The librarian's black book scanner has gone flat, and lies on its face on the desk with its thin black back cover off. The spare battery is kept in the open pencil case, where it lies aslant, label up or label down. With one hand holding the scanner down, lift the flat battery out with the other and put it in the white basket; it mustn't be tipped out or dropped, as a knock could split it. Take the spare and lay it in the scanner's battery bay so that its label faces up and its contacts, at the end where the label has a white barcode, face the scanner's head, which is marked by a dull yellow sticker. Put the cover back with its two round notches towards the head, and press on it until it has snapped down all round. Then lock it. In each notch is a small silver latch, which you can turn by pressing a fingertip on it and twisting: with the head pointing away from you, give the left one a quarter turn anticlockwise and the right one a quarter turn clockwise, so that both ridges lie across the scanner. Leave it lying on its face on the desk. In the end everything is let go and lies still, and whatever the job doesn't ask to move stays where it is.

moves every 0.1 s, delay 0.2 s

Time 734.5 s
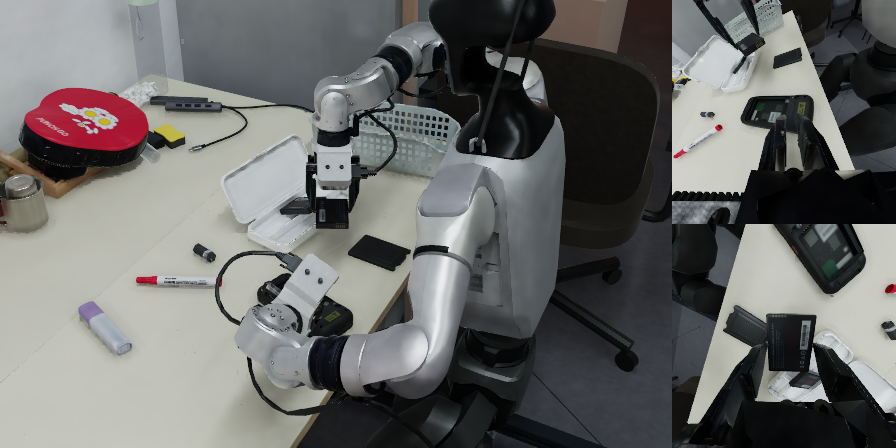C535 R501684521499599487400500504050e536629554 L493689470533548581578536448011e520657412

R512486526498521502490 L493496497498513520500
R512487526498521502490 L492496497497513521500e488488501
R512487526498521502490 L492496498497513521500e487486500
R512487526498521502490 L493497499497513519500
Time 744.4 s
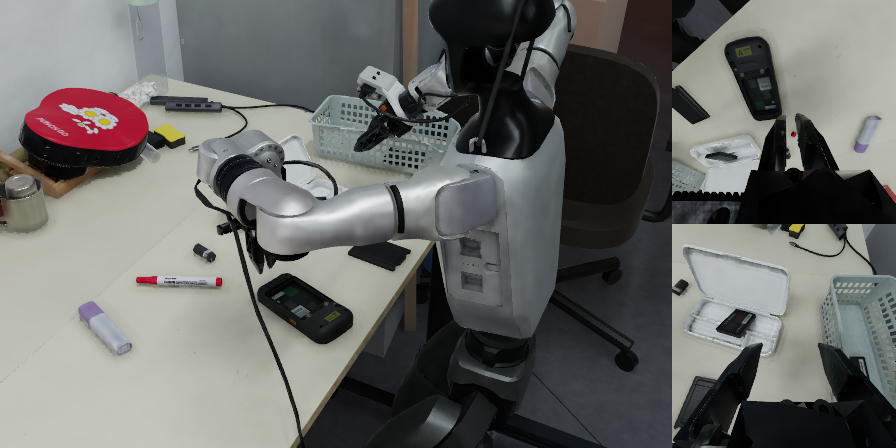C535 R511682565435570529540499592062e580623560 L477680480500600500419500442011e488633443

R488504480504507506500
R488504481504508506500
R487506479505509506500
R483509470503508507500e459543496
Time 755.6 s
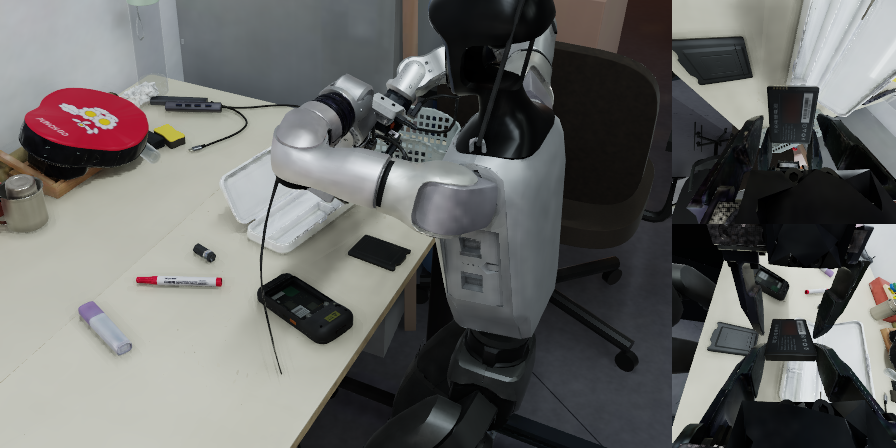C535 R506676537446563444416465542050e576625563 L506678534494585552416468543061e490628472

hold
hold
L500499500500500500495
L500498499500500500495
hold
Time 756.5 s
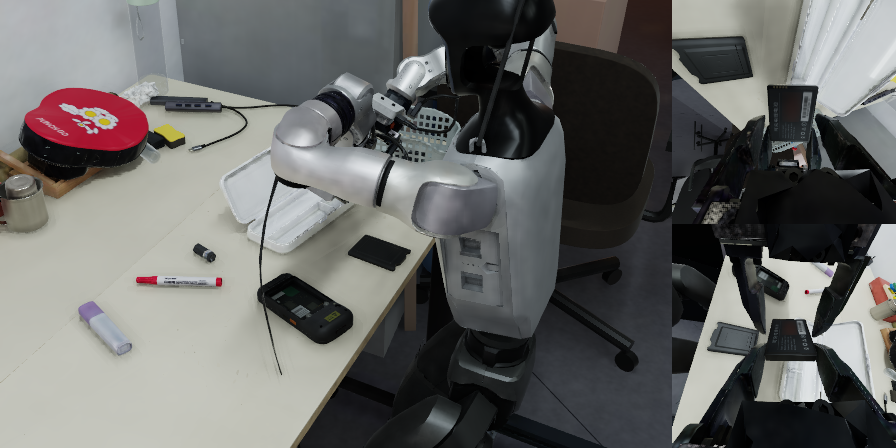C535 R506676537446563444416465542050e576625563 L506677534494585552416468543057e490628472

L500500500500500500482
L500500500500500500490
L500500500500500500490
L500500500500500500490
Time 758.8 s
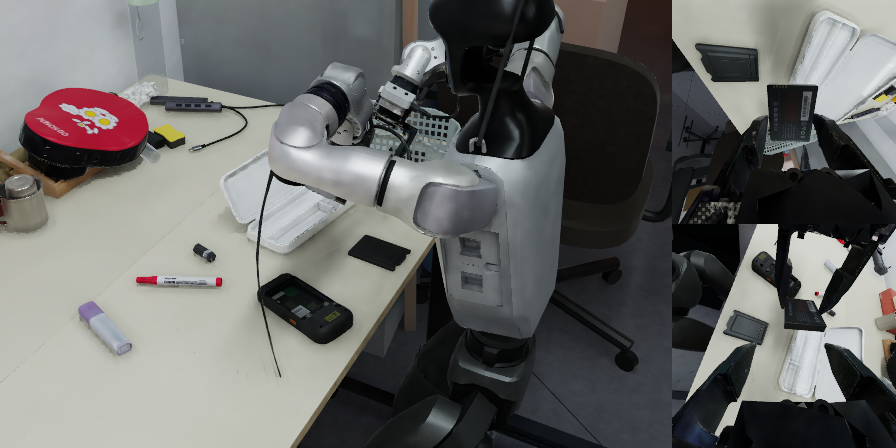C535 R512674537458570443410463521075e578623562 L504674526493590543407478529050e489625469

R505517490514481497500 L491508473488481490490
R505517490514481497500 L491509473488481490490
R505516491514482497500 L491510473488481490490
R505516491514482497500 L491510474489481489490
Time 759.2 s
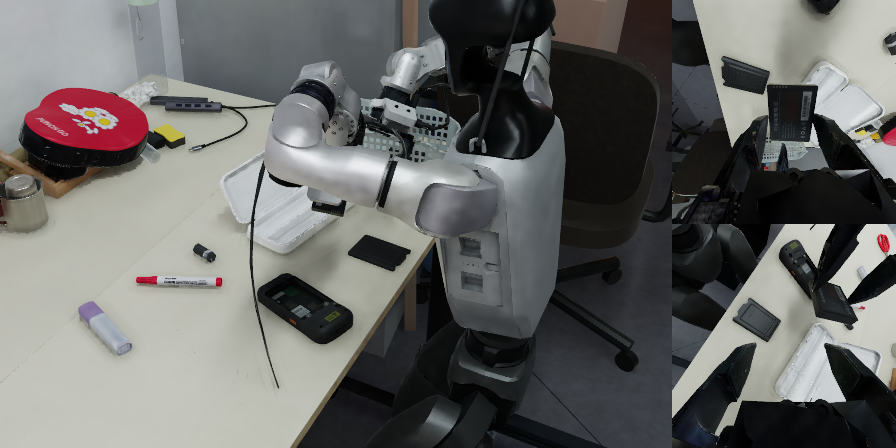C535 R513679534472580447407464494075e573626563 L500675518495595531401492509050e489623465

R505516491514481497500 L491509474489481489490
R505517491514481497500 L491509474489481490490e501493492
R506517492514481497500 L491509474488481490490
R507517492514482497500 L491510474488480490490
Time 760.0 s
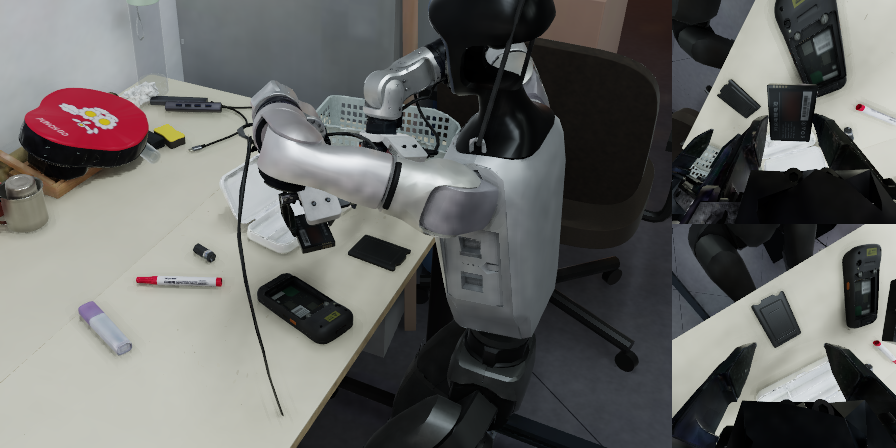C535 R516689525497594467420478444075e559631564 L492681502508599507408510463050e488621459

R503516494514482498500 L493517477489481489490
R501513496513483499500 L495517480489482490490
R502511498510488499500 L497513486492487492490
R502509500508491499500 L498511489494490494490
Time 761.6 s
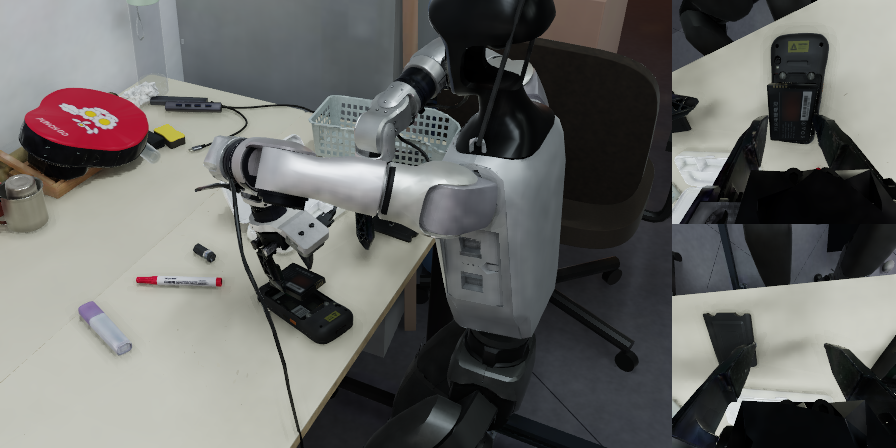C535 R518698521508600495448500415076e545637560 L488693491528596493433514428050e487628461

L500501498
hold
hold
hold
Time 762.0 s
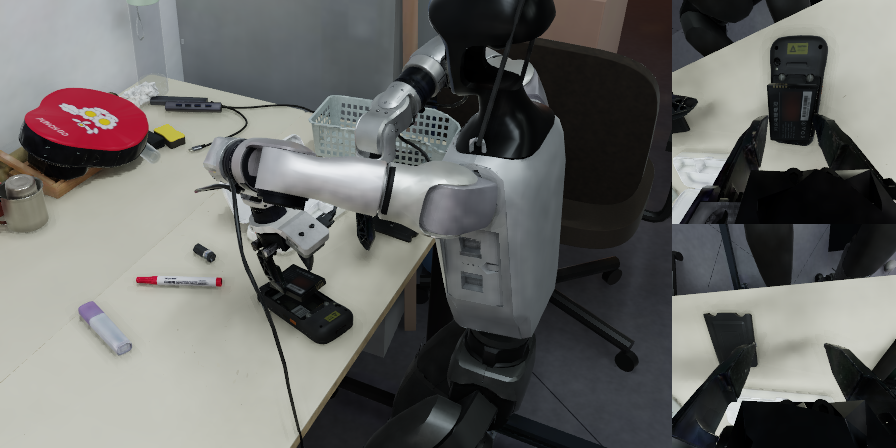C535 R519699521509599496448501415076e545637560 L488693490528596492433514427050e487628461

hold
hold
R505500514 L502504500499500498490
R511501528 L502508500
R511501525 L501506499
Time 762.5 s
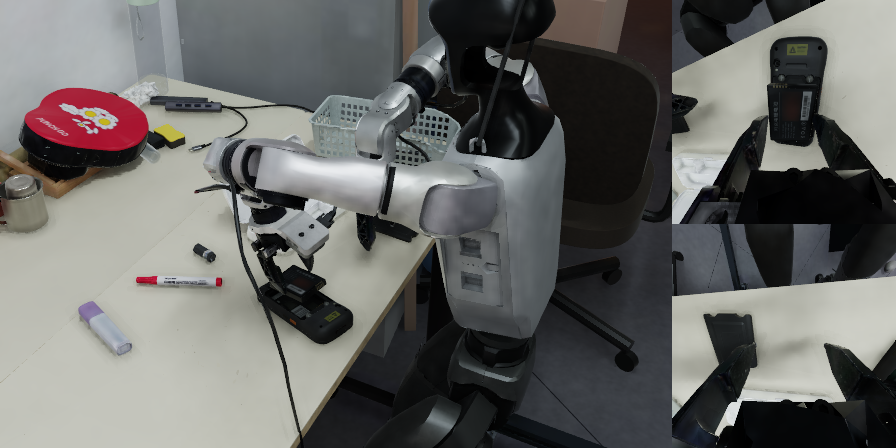C535 R519699522508600495448500415076e546636561 L488694490529595492433514427050e487629461

R511502524 L499505499
R512503528 L499505501500500500490
R512503526 L499505501
R511505521 L498505501
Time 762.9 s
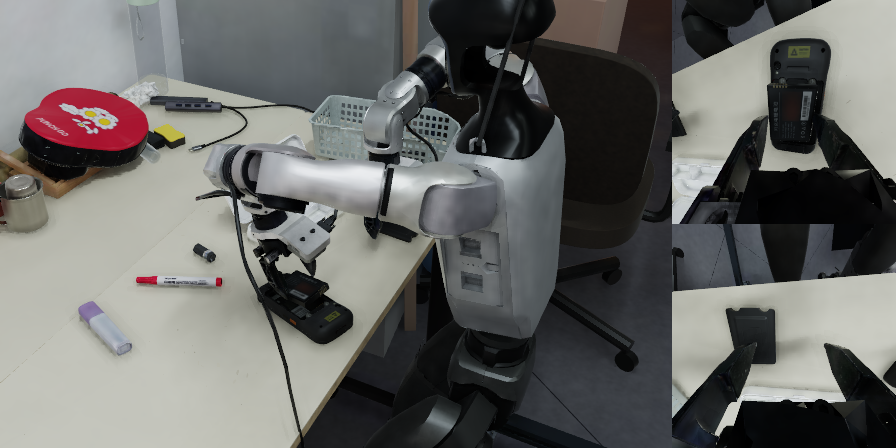C535 R523699533508600496448501415076e553634563 L489696489531594491434515426050e487631462

R510506520 L498505500
R508506519 L498505500
R505509510 L496502502
R503512504 L494501503
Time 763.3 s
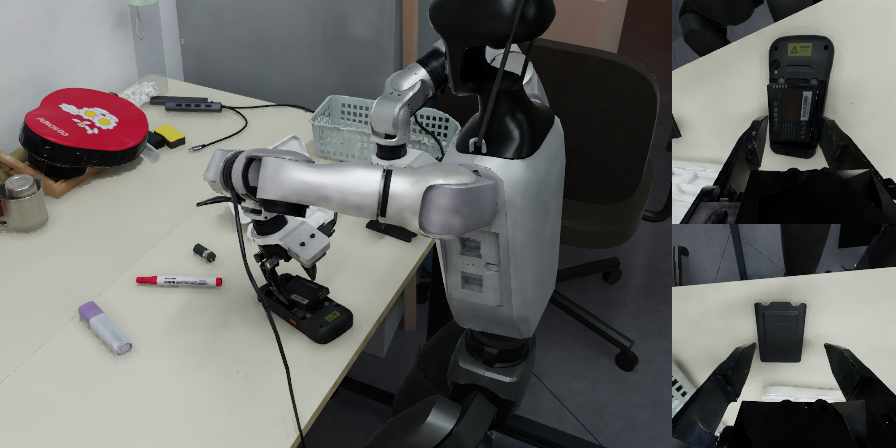C535 R525700539508600496449500414076e558632564 L489698489532594491434515426050e487632462

R502510503 L495500502
R501509502 L495500500499500503490
R501509502 L496500500499500503490e501494504
R502510502 L496500501499500503490
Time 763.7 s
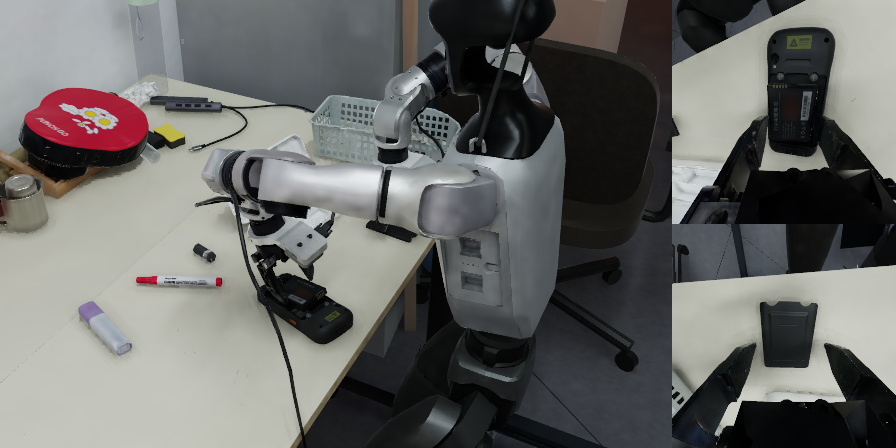C535 R526703540508600495449500414076e558634564 L488699490531594491434515426050e487633464

R502507502 L496501500
R502504502 L497502500499501506490
R501502502 L497504500499501511490
R502502501 L498505500500500513490
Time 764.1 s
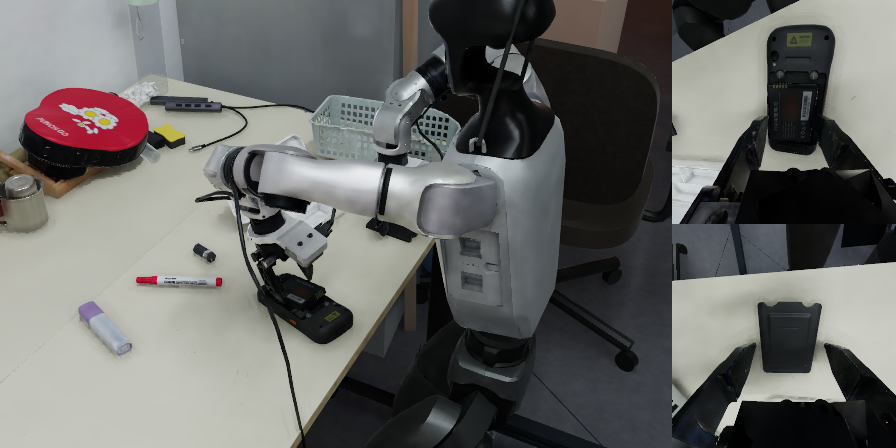C535 R526706540508600496449500414076e558635564 L487699491529595490434513426050e487631464

R502502501 L499506500501500512490
R502502501 L499506500501500511490
L499507500502500510490
L498505501502500507490
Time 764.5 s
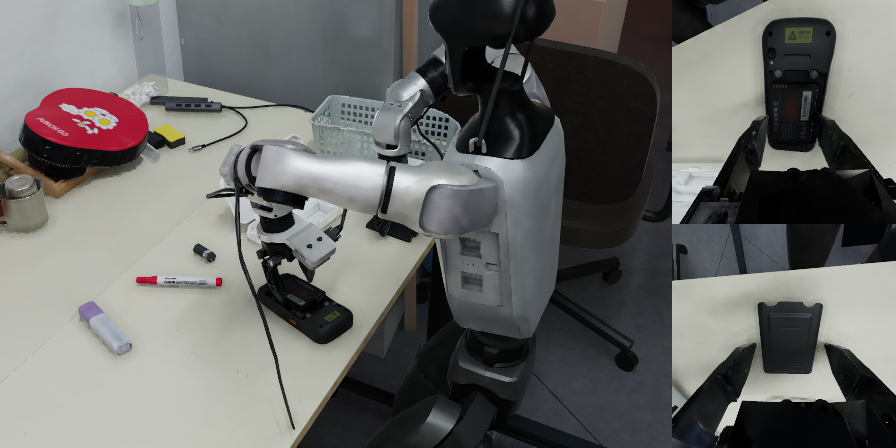C535 R526706540508600495449500414076e558635564 L488699491517598491432505427050e487628460

L498504501501500505490
L498504500500501503490
L498504500
L498504500
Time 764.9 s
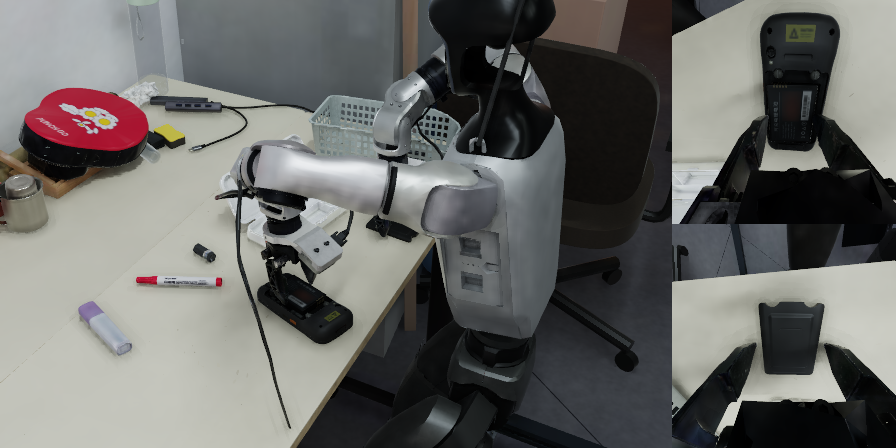C535 R526706541509600496448501414076e558635564 L488700491512599493432503427050e487627458

L498504500
L498504500
L498504500
L498504500
L498504500
L498504500
L498504500
L498504500
L498503499500501500490
L497503498
L497502498500501498490
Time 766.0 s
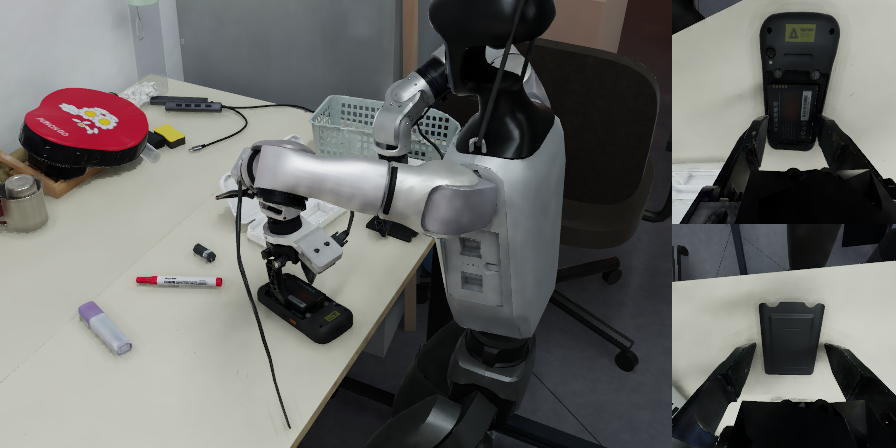C535 R526706541509600496448501414076e558635564 L488700491512599493432503427050e487627458

L497501497500502498490
L497502497
L498503498498501501490
L498503499497501503490
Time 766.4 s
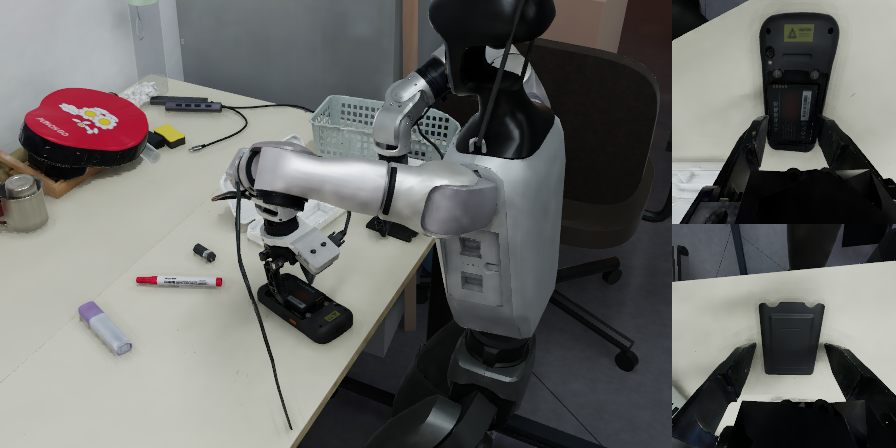C535 R526706541509600496448501414076e558635564 L488700490516599494432506427050e487627459

L498504499496500505490
L499504498497500504490
L499504498498500503490
L498505498
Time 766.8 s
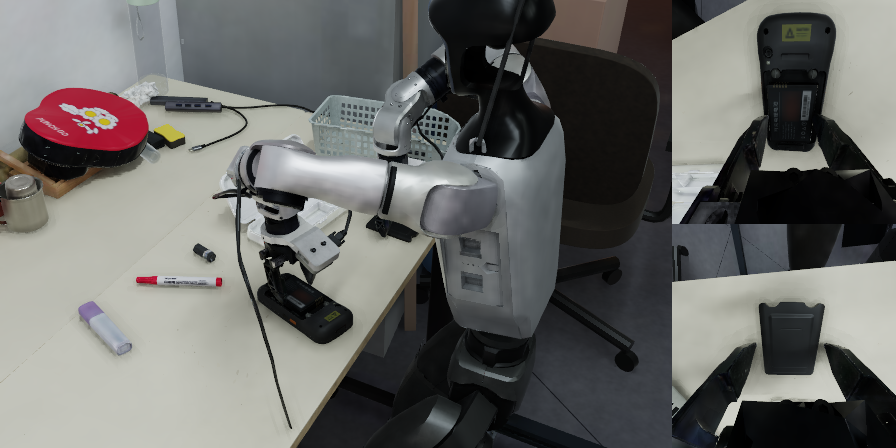C535 R526706541509600496448501414076e558635564 L488700490514599491430503428050e487627460

L498505498
L498505498
L499504498
L499504498
L498505498
L498505498
L498504498
L498504498
L499505498
L498505498
L499502498499500498490
L500499498500500496490
L499499497500500496490
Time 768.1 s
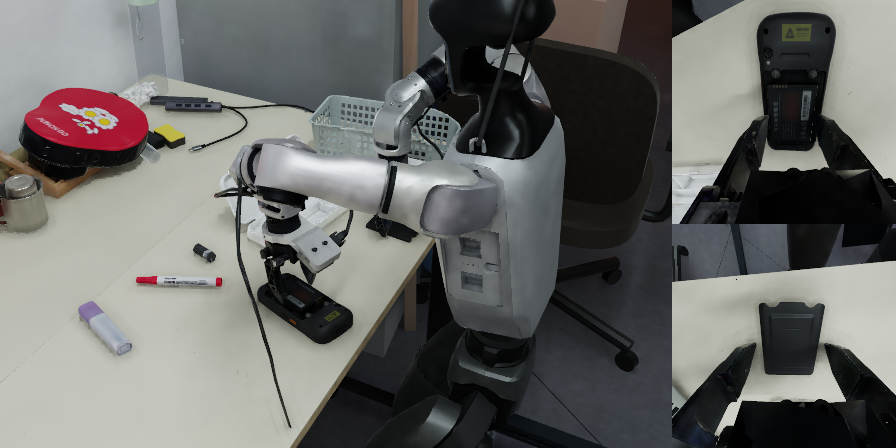C535 R526706541509600496448501414076e558635564 L488700490513599491430503428050e487627460

L498500497501500497490
L497501498
L497501499502501499490
L497500499
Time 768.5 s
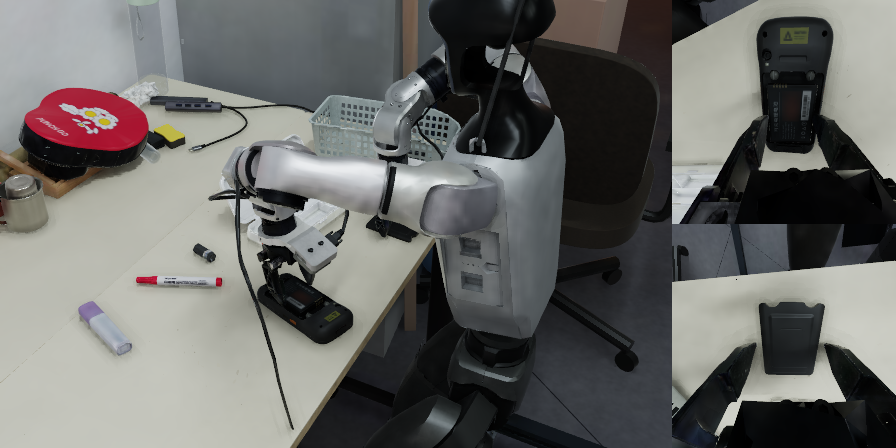C535 R526706541509600496448501414076e558635564 L487700490518598491431506428050e487628460

L497500500
L498500500499500502490
L498501500498500503490
L499501501498500504490
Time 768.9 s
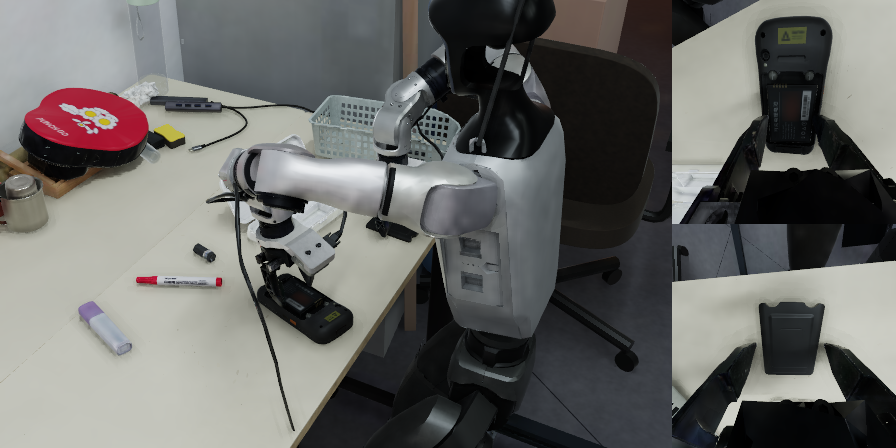C535 R526706541509600496448501414076e558635564 L487700489519598492431508428050e487628460

L499501501498500503490
L499502501498500504490
L499502501498500504490
L500502501498500503490
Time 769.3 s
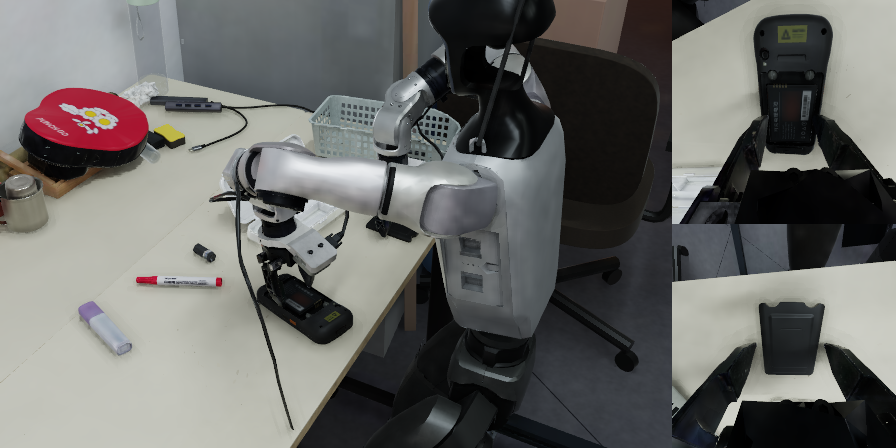C535 R526706541509600496448501414076e558635564 L487701489516598490431504428050e487628460

hold
hold
hold
hold
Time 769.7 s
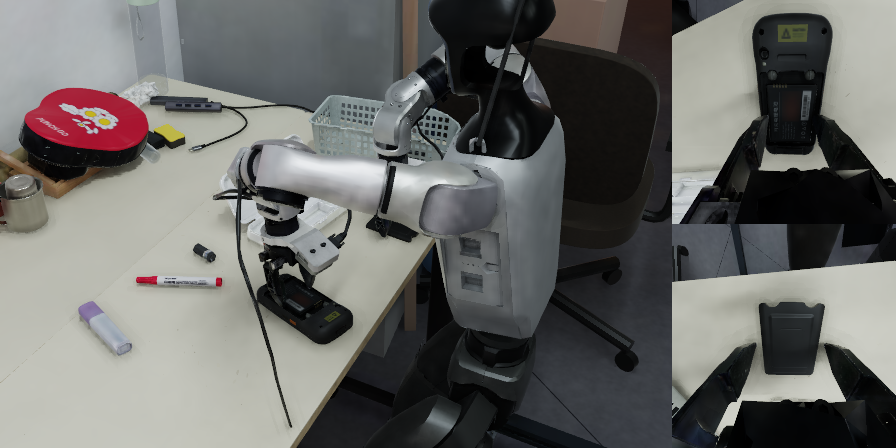C535 R526706541509600496448501414076e558635564 L487701489513598488430501428050e487628461

R500500500500500500473 L499501500500500501514
R500500500500500500473 L499501500500500501507
R500500500500500500485
R500500500500500500489 L498501498
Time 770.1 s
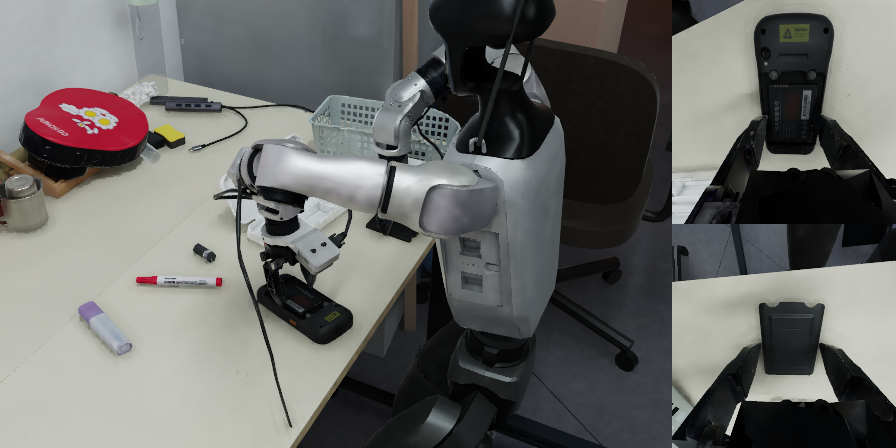C535 R526706541509600495448501414060e558635564 L488701490514598489430502428058e487628461

R500500500500500500489
R500500500500500500489
hold
L499490498
L499480498
R498486497 L497474487502507499500
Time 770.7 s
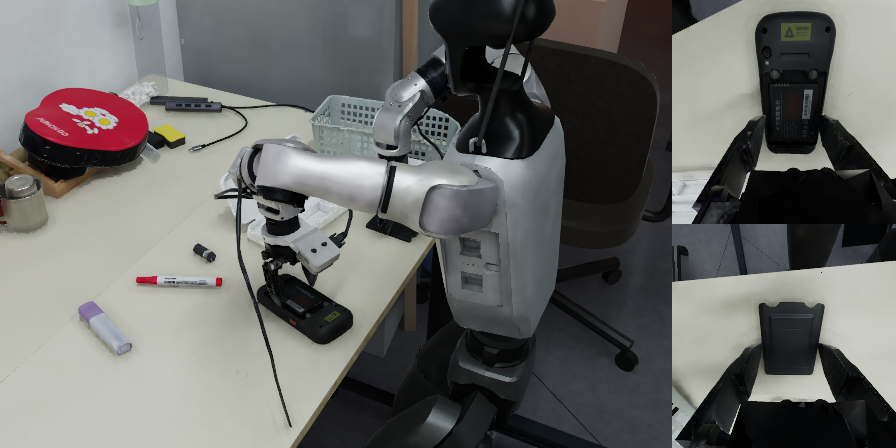C535 R526706541509600495448501414060e558634564 L487701490512599488431499428057e487627460

R496472494500500498490 L494476476504513499500
R496474493 L494484478503513501500
R491480484498501496490 L495488482503514502500
R485483476498502495490 L494490482503514501500
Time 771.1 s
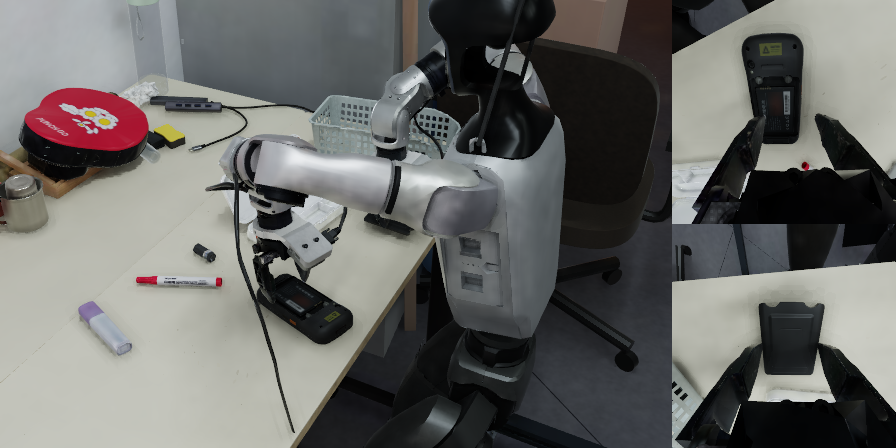C535 R525700539510599496449502414060e556633564 L484693483510599490426501433057e488623454

R478480470498503494490 L490489476503515502500
R478483470498504493490 L491491475503516502500
R477486469498505494490 L490493474503516502500
R476488469499505494490 L490494474503516502500
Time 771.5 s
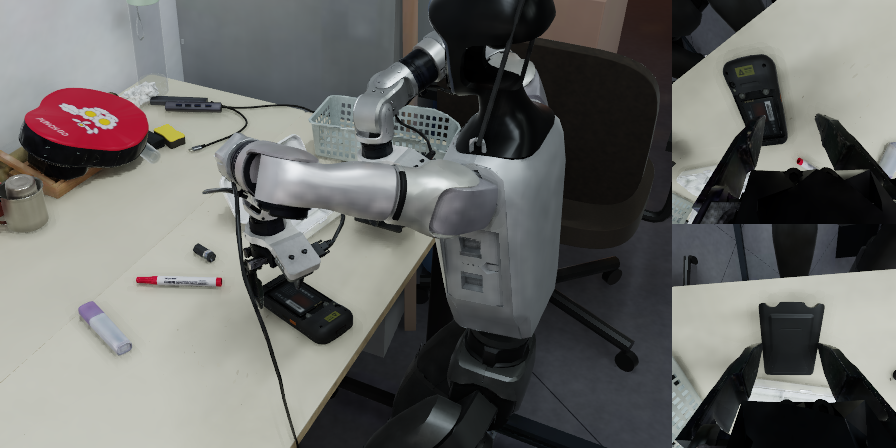C535 R519695530517598495450504414060e547633561 L481691475508599493417502445057e489623445

R474490469499506496490 L488494474503515503500
R474492469499506497490 L486494474503515504500
R473494470499506498490e471494474 L486495474503515504500
R472495469499507499490e472493472 L486496474503516505500
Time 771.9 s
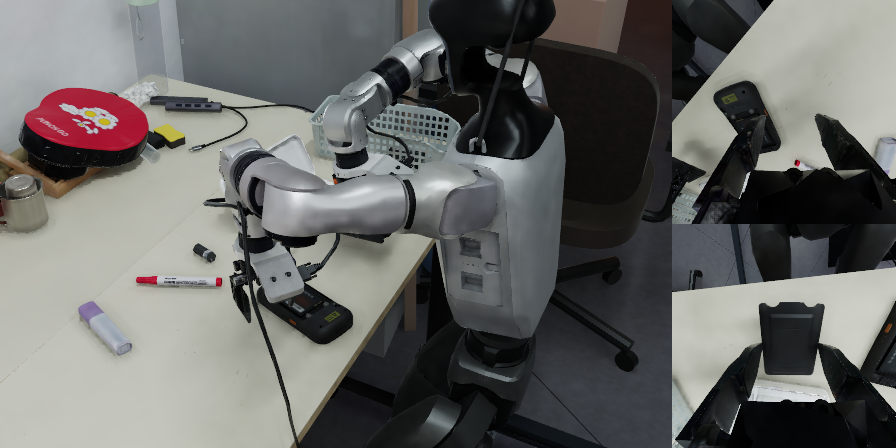C535 R512693518523597494447507415060e535633553 L479690465506600497409504459057e492624436

R473497469499507499490 L486497474503516504500
R474499469498508499490 L487498473502515504500e517468493
R472497469498508501490 L495502480500510500500
R471495470498509503490 L507512479497502495500
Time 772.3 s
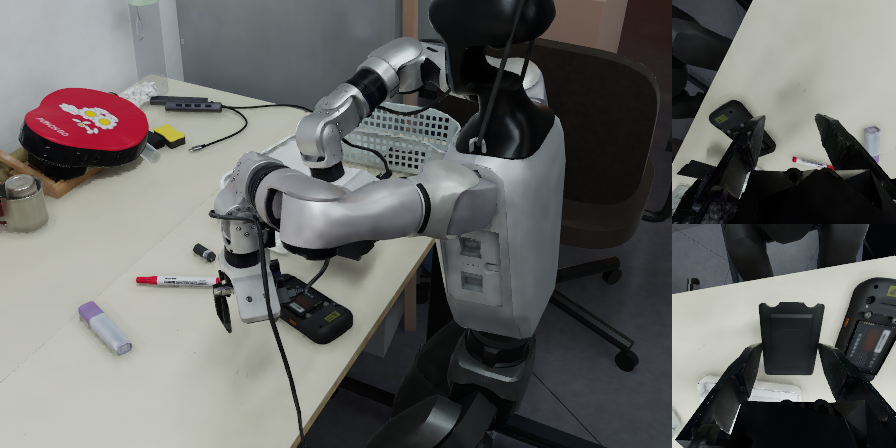C535 R503693506525596492443508418060e526633543 L472685459496600504403497477057e497620429

R472494472499508504490e486495470 L507511487496499496500
R479495481499506503490e491493477 L500502496
R483500485499506502490 L499501498
R487504487499505502490
